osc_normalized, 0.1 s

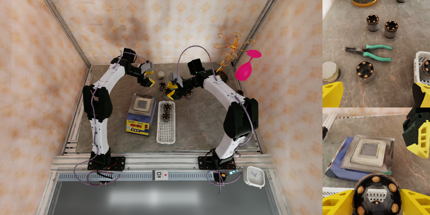R 341 -42 212, -2 86 -51, 100 0 -3, 50. L 471 55 177, 12 -82 -56, -99 -13 -3, 77. Camera -115 3 852, 49 0 -87, 0 -100 0

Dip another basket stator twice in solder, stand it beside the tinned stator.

[0.000, 0.000, 0.000, 0.000, 0.000, 0.000, 0.86, -0.051, -0.010, 0.076, -0.003, -0.051, -0.006, -0.67]
